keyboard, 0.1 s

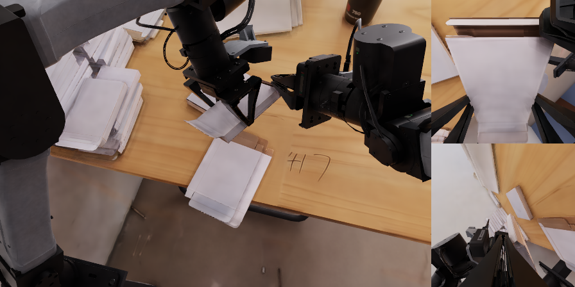R 67 416 333, -62 42 66, -5 82 -56, 7. L -17 444 298, 27 90 -33, 62 -43 -66, 87. Camera 558, -9 88 46, 100 10 0

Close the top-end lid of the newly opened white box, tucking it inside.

R> r1 L> x3
